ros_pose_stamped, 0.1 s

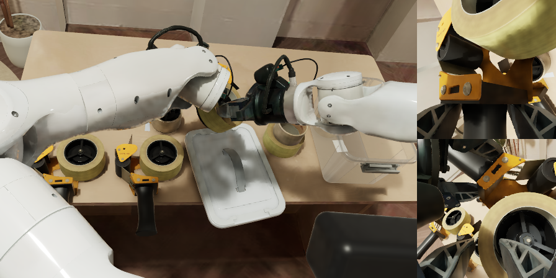R 482 71 248, 33 73 -60, 71 -61 -36, 33. L 566 156 250, 71 0 -71, -66 37 -65, 44. Camera -33 203 853, 57 -14 -81, 0 -99 17
right_pose: {position: {x: 0.4823, y: 0.0715, z: 0.2476}, orientation: {x: -0.841, y: -0.302, z: -0.311, w: 0.323}}
right_gripper: {position: 0.0334}
left_pose: {position: {x: 0.5656, y: 0.1561, z: 0.2505}, orientation: {x: -0.519, y: 0.765, z: -0.212, w: 0.317}}
left_gripper: {position: 0.0444}

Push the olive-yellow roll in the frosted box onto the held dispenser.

right_pose: {position: {x: 0.4920, y: 0.0540, z: 0.2529}, orientation: {x: -0.841, y: -0.304, z: -0.313, w: 0.320}}
right_gripper: {position: 0.0743}
left_pose: {position: {x: 0.5655, y: 0.1561, z: 0.2504}, orientation: {x: -0.519, y: 0.765, z: -0.212, w: 0.317}}
left_gripper: {position: 0.0000}
